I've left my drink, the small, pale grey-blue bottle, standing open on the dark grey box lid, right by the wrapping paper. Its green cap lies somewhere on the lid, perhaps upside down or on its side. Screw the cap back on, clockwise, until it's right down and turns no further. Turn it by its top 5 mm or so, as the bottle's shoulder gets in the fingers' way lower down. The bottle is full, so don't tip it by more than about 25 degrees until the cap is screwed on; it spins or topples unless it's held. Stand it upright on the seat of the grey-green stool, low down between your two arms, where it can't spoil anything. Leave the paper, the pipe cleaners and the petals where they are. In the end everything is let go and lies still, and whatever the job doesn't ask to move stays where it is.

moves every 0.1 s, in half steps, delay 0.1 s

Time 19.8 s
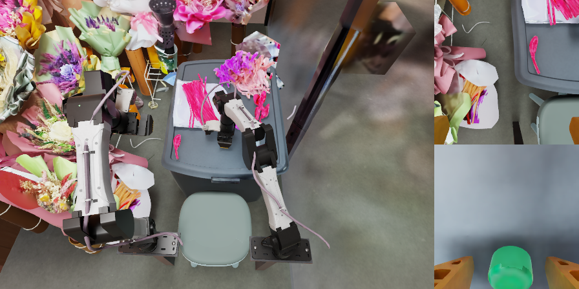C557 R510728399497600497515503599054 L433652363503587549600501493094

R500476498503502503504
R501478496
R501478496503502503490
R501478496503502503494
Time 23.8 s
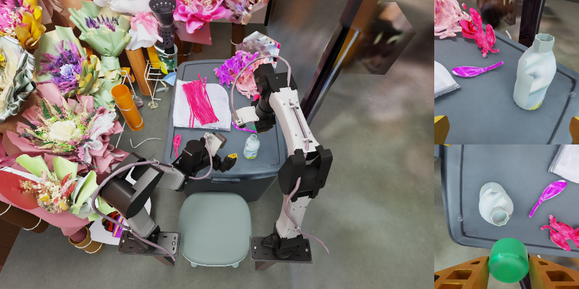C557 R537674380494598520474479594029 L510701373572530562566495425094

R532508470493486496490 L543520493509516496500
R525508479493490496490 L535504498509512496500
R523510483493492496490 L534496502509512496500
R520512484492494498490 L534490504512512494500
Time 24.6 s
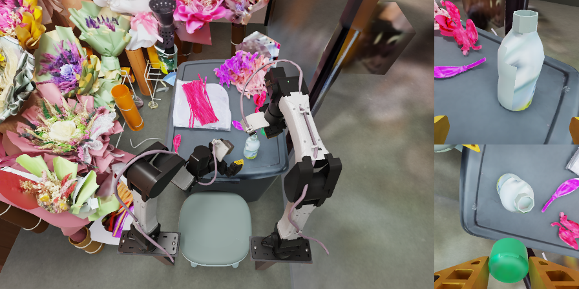C557 R543673373494598518466481592029 L517709372578526557560496420094

R517510488493496496490 L526490502509510496500
R514512493494498499490 L522488501507508497500
R513514497494498499490 L520484501507508497500
R511514496494498499490 L518484500507506497500
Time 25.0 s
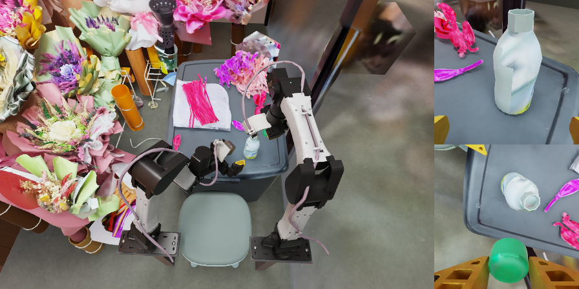C557 R544673372494598517465482592029 L519710373579525557559497419094

R509512496494500499490 L516486500507506497500
R509512496494500499490 L515486499507506497500
R506510499 L512490501505504497500
R504508501 L508494500
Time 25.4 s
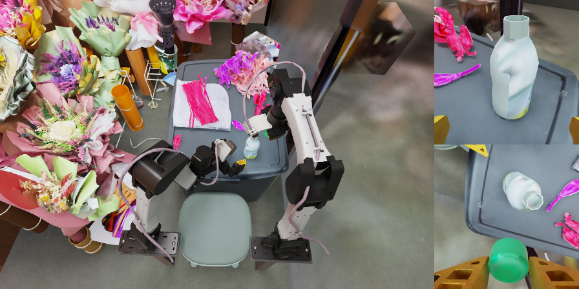C557 R545673371494598516464483592029 L520709373580523556558498418094

R502508500 L504496499
R502508500
R502508500
R502506500
R500506502
R500506502
R500506502
R500506502
R500504502
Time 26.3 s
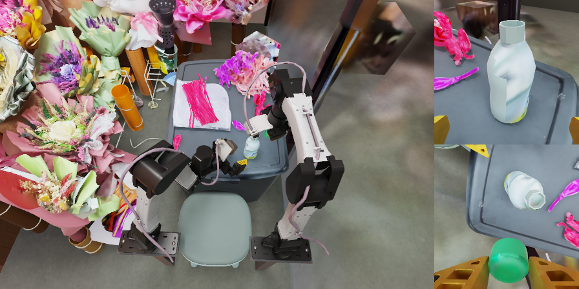C557 R545674371494599516464483592029 L521708373580522555557498418094

hold
hold
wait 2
L505504503502500499500
L513508507505500495500
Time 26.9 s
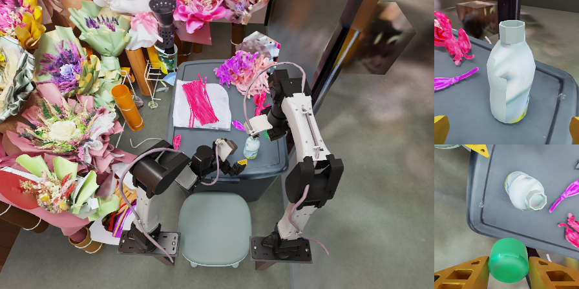C557 R545674371494599515464484592029 L521708373581521555557499418094

L525526516507500489500
L536542523508500485500
L541550528506498485500
L541550528501498486500
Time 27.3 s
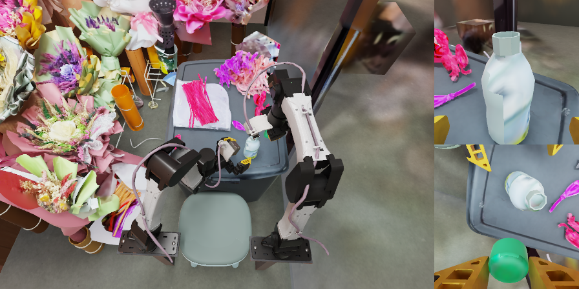C557 R545674371494599515464484592029 L526708375583511555555502417094

L538538529498496491500
L535530533495494495500
L532518530495494497490
L526520529494494499490
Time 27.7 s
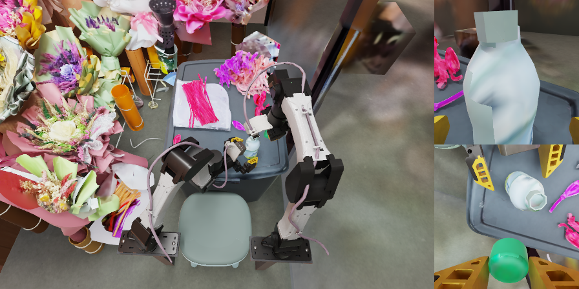C557 R545674371494599515464484592029 L535714380584503554554502416091

L516522520491494502491
L507522516491496502500
L500518510491496502500
L498520508491496502500
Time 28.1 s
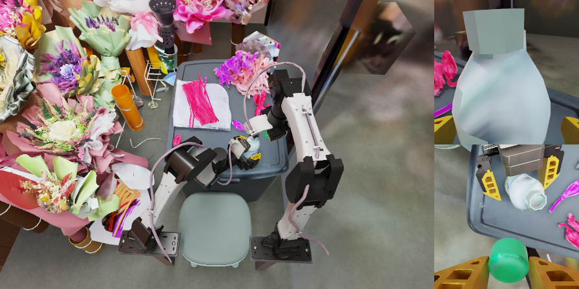C557 R545674371494599515464484592029 L538714382584502555555501416081

L497522505491496502495
L497518505494496501495
L497520505493496503500
L497520505493496503500
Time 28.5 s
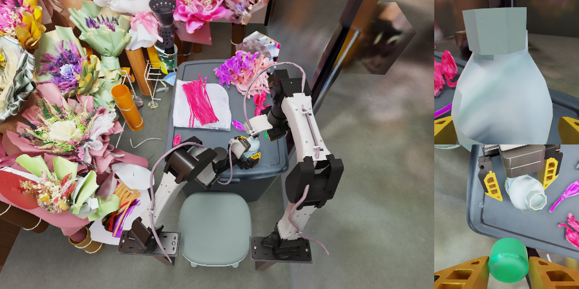C557 R545674371494599515464484592029 L538714382584503555555501416076

L497514505494496501495
L497508503496498501495
L500504502498498500460
L500502502498500500460
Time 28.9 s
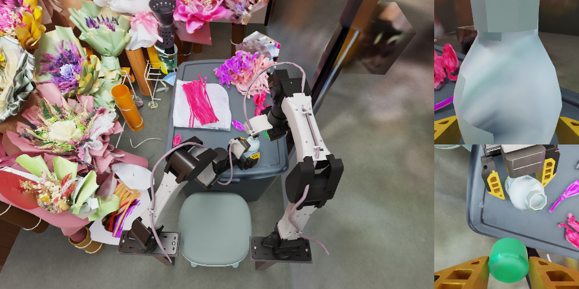C557 R545674371494599515464484592029 L538716383583505556556499417065

L500500500500500500460
L500500500500500500460
L500500500500500500460
L500494500
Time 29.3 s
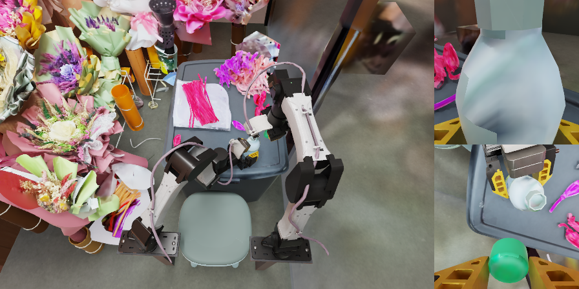C557 R545674371494599515464484592029 L538716383583505556556499417057

L500488500
L500472500
L502456499502502500490
L510452492508508502490
L518448484516516502490
L516448485518514500490
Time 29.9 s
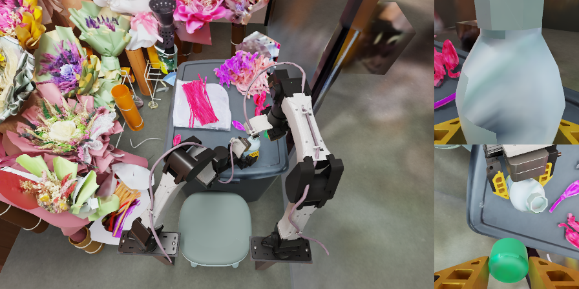C557 R545674371494599515464484592029 L538716383583508556556498417057

L523448481520520501490
L525448479522520501490
L528450478522522501490
L528450478524522502490
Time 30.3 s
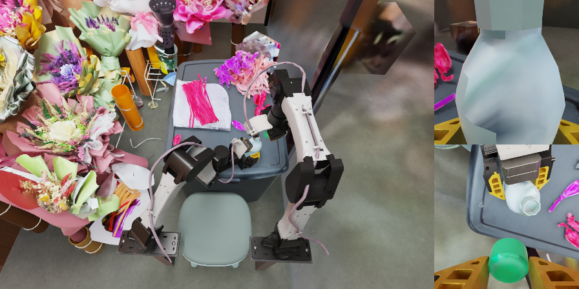C557 R545674371494599515464484592029 L540716382585509552552502415057

L525450479523520499490
L525450479523520499490
L525452479523520499490
L523452483521516499490
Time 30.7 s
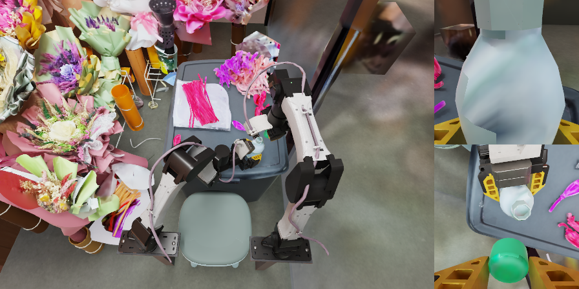C557 R545674371494599515464484592029 L542716380588509546546508411057

L517452488519514496490
L514452491517510496490
L512452493515508495490
L511454496515506495490
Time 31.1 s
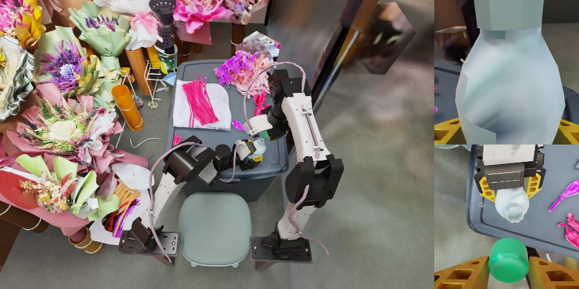C557 R545674371494599515464484592029 L543716379590509543542510410057

L511454496513506495490
L509454496514506493490
L506456499512504494490
L504462501510502494490
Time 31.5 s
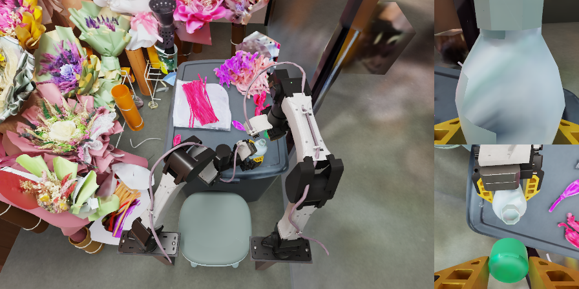C557 R545674371494599515464484592029 L544715378591508541540513409057

L503470503505500495490
L501486502
hold
hold
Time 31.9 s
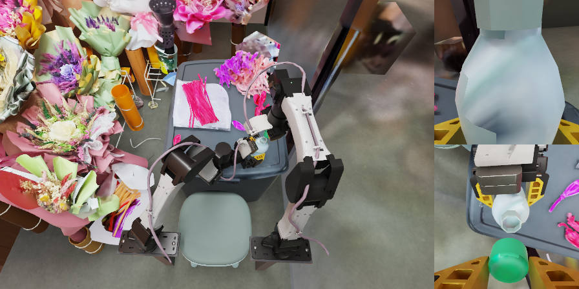C557 R545674371494599515464484592029 L545710378591504540539515409057

hold
R500508502500498500490
R499514504500496498490
R497532503499492498490
R494550507499488498490
R496560499495486497490
R495560497493486496490
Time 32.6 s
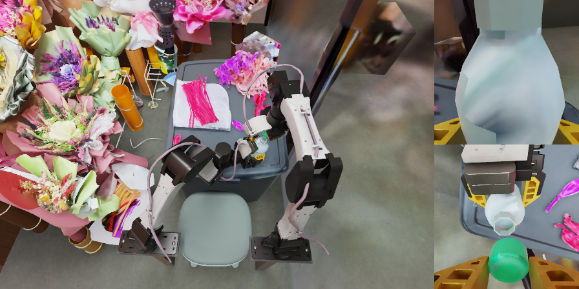C557 R545678374495598517462482591029 L545710378591504540539515409057

R495554495495490497490
R495552495494492499490
R496550491494494499490
R496546491494496499490
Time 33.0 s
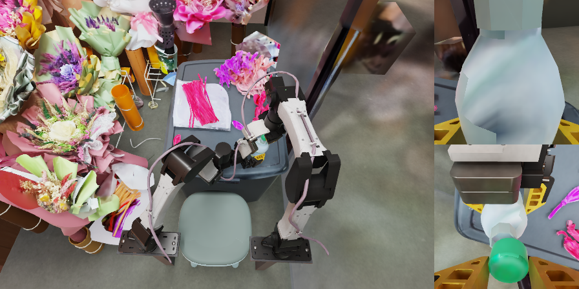C557 R544684375495598516458483589029 L545710378591505541540515409057

R496540491494496499490
R501532494 L501498496
R503528497 L501502496
R501526494 L501502496
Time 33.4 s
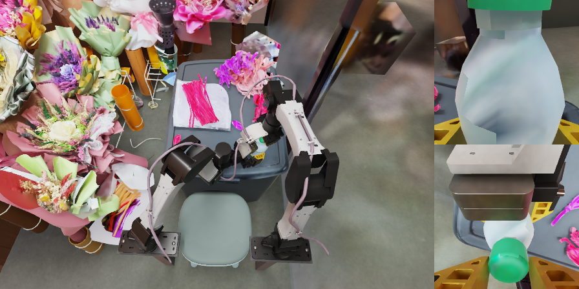C557 R543688375494599515457484589029 L545710379591504542541515410057

R501522494 L501502496
R503520495 L501502496
R503520495 L501502496
R501520494 L501502496
R501520494 L501502496
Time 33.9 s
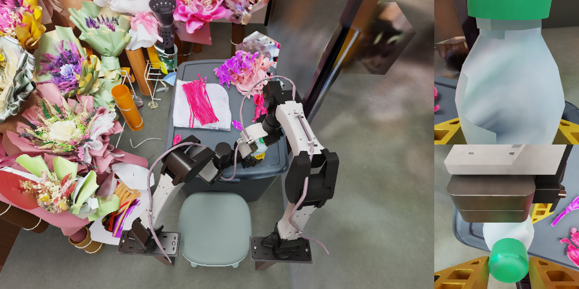C557 R543688375494599515457484589029 L545710379591505542541515410057

R503518495
R501514494 L500496498
R501512494 L500494498
R501512494 L500494498
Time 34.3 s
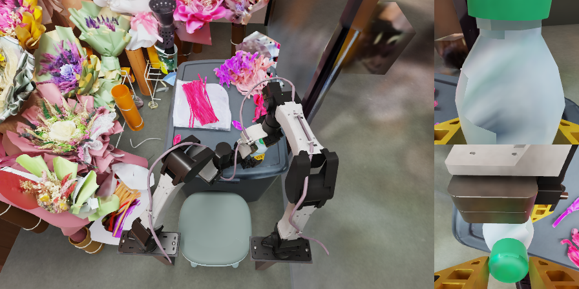C557 R544689375494599515457484589029 L544711378591506541540514409057

R501512494495534505490 L500494498
R501510494493566511490 L500494498
R501510494492594515490 L500494500
R501510494490608516490 L500496500
R501512494490616518490
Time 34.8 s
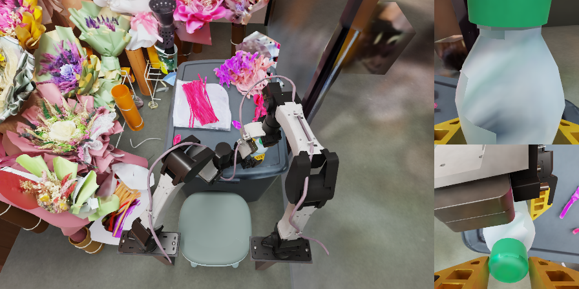C557 R543689374494599515484484597029 L545711378591505541540515409057

R503512497490620518490
R503512497490622518490
R503510497490626518490
R503510497489628520490 L499502504
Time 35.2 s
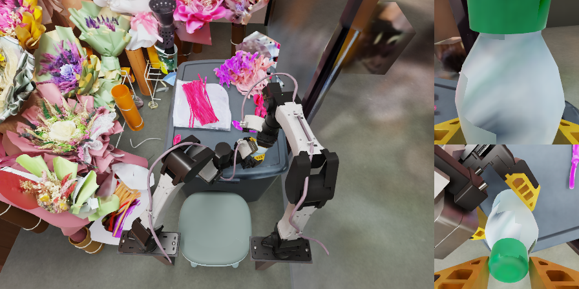C557 R543689374494599515537488592029 L545710378592505540539515409057

R503510497489628520490 L499502504
R501510496489628520490 L499502506
R501510496490630518490 L499500506
R503500495491598514490 L499500506
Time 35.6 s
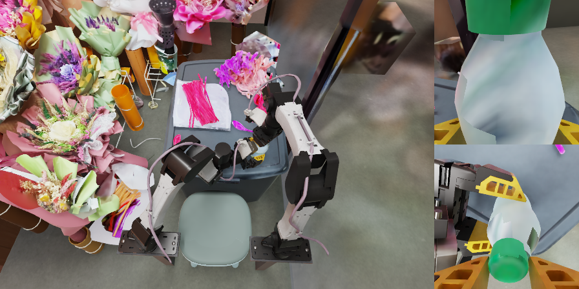C557 R543689374494599515581496559029 L545710377592505539538515409057

R506492493494566509490 L499500506
R503492497497542505490 L498500508
R500490500499536506490 L497498514502492500490
R500490500499532506490 L494498515504490501490
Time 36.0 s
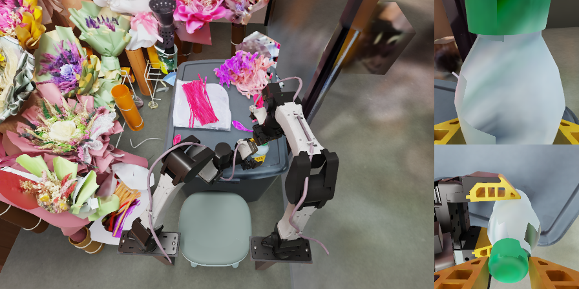C557 R544689373495599514592499540029 L545710376593505536535513407057

R500490502499532506490 L494498515504490501490
R500490502499532506490 L495498513504492501490
R500490502499532506490 L495498513504492501490
R500490502501530506490 L494500515504492501490
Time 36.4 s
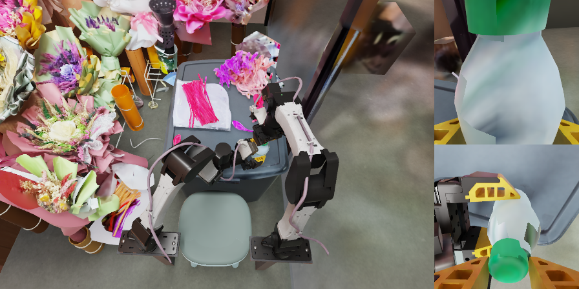C557 R544689373496599513592499539029 L546710376593505536535513407057

R499492504501528506490 L494500515502492500490
R499494504501528506490 L494502515502492500490
R499494504501526506490 L495502513502492500490
R499496504501524506490 L495504511501494502490
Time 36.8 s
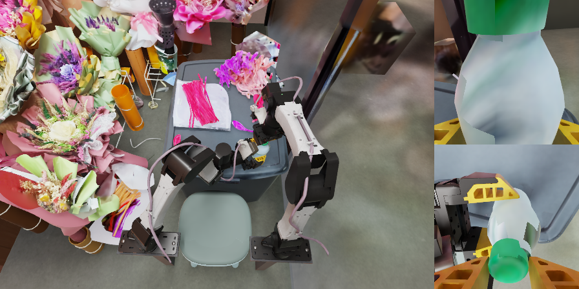C557 R544689373496599514593498536029 L546710376593504537536514408057

R498496501501520506490 L496504509
R498498501499518506490 L496506507
R498498501499514504490 L496504507
R498498501499510504490 L497506505
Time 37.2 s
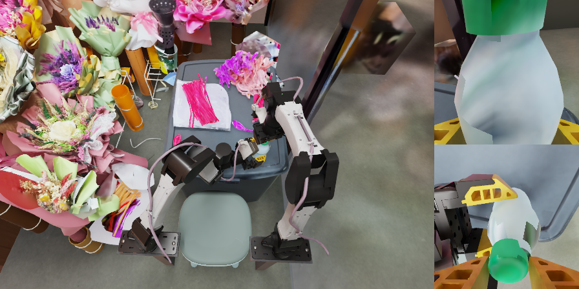C557 R544688373497599514595499531029 L546709376593503537536515408057

R498500501499508504490 L497506505
L497506503
L497506503
L498506501
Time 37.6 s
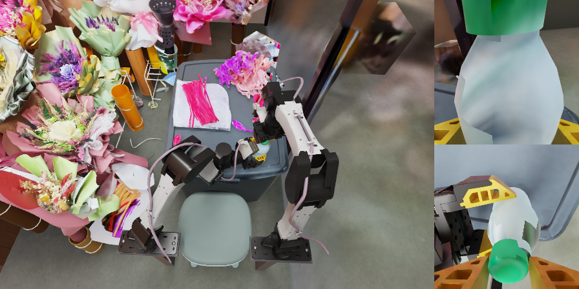C557 R544688373497599514596499527029 L546709377592503538537516409057

L498506501
L498506501
L498504501
R497498497 L498504501
R496498499 L498504501
R496498499 L498504501
R496498499 L498504501
L498504501
L498504501
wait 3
R509492498 L494504501
R517488498 L489506502
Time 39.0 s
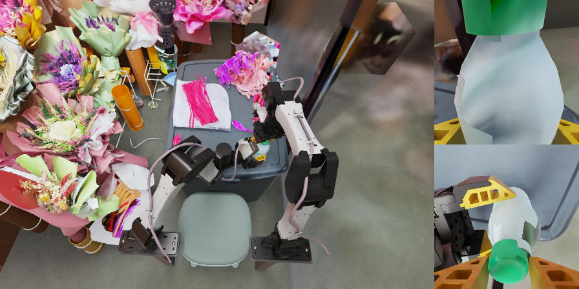C557 R544689373496599514597500526029 L546709377592504539538516409057

R508490502 L496502501498500500536
R498494501 L500500498498500500536
R496498499501492494490 L494498490495504503527
R502500500503478488490 L499496459495520505500
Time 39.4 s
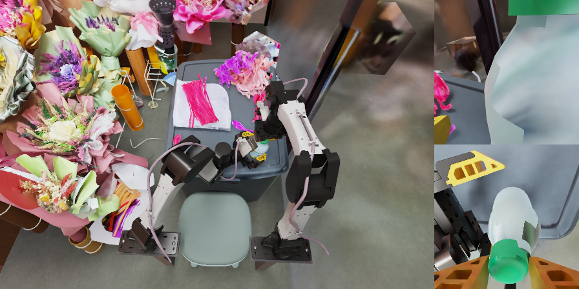C557 R544688374491599514599507516029 L543709382587504549547517413091

R509500498504472484490 L477488439491524510500
R511502496502470482490 L457482428491526514500
R517504496503468478490 L443476427488526516500
R525504498504468472490 L441474429489526514500
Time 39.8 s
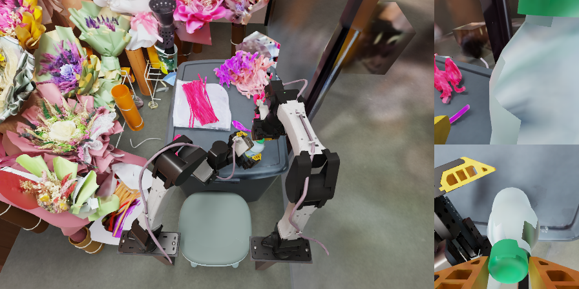C557 R540687374484598514598514513029 L536708380584514553551515415092

R537506500505470470490 L461478438492528506500
R533506489503472468490 L458478449491526504500
R516504477502474472490 L452488452484524507500
R498502475502478482490 L461500438480528508500
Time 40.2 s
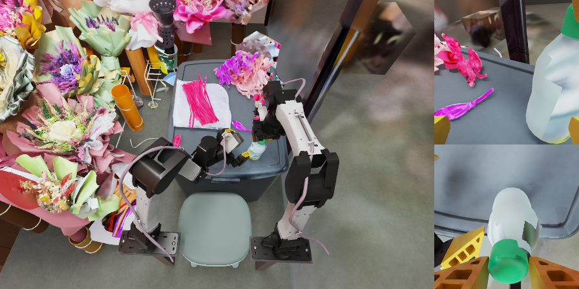C557 R542688373491599512598507516029 L523703381578522559556516419093

R473496459503478488490 L470498434480532506500
R456488443502480492490 L472502434478532505500
R446486432502482492490 L469500437477532503500
R464488451504486493490 L495502433482538498500
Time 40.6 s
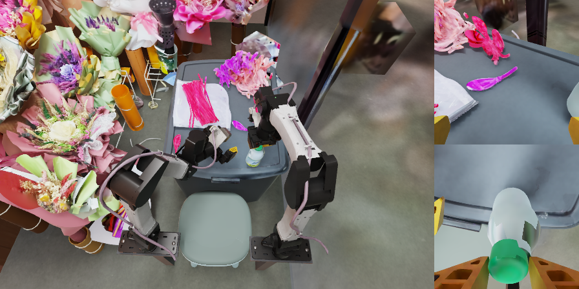C557 R537689366494599509598504520029 L509700383570533564563514424093

R466492451504488493490 L499502432482540496500
R461494446502488492490 L495510431476540498500
R454494434500488492490 L482504434474536498500
R464494451503488495490 L504496437481538492500
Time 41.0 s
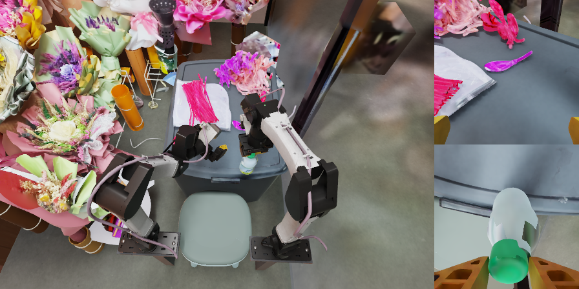C557 R529688357496600507598502521029 L498699383563542565567512427093

R466494451503488495490 L509486443484538490500
R462496444501488494490 L504490446479538491500
R452496433499488494490 L492480455480534489500
R467498449501488494490 L515468460490536483500
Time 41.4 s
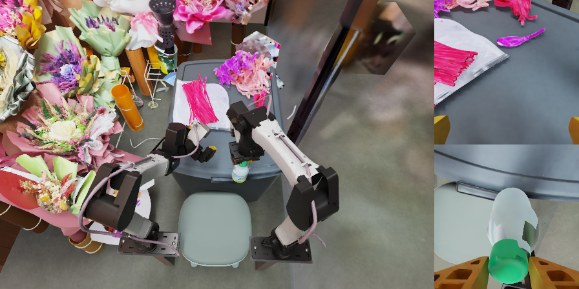C557 R521687348497600505598502521029 L487700382556553564571509430093

R468498452503490495490 L519464461490536483500
R463498446501490494490 L514472458485536484500
R453498436501488494490 L502470466483532486500
R468498452501490496490 L522468468490536481500
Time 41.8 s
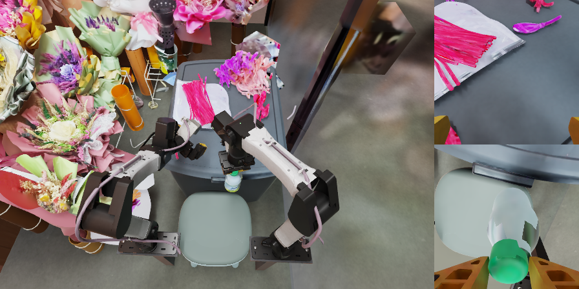C557 R513687339498600503598501522029 L477697382550560563574508433093

R468502452501492496490 L538468470493538478500
R463504446501490496490 L543474465491538475500
R457506439501488496490 L543478465491536475500
R459522439499490496490 L553476467494536474500
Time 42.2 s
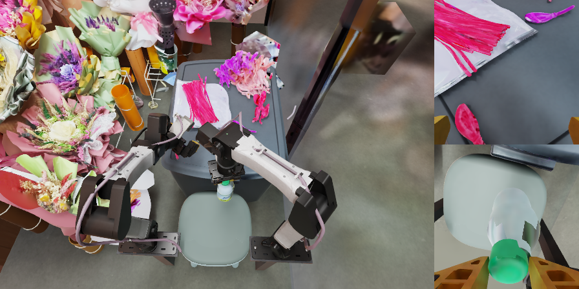C557 R505687331499600501598500522029 L470695383546564562575508435093

R462536442499490496490 L563478467496538472500
R472560452497490495490 L567482466497538470500
R477574468499490498490 L568484464495538470500
R492588482499490496490 L568484464495538470500
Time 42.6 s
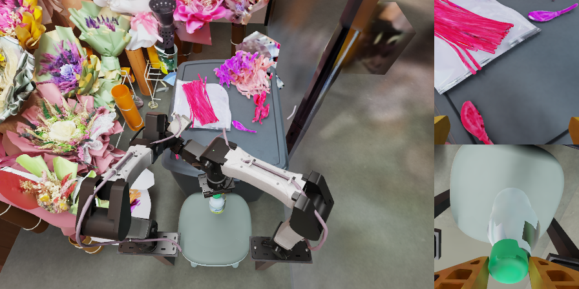C557 R499692322500600500598500521029 L469694383545564562575509435093

R503590488499488494490 L568484464495538470500
R508578492497484493490 L565486466494536472500
R510570492497482493490 L559486468494534472500
R507560496499482496490 L552488471496530474500
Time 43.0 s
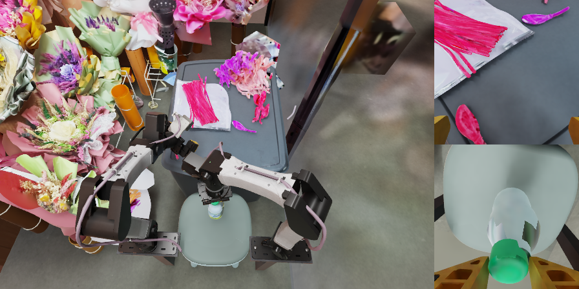C557 R498705321500600500598500518029 L471694382549563560573507432093

R507556496499482496490 L545490474495526478500
R507548496499482494490 L540492478494522480500
R507536496499482494490 L531494482495518485500
R507532496499482496490 L526496485497514487500
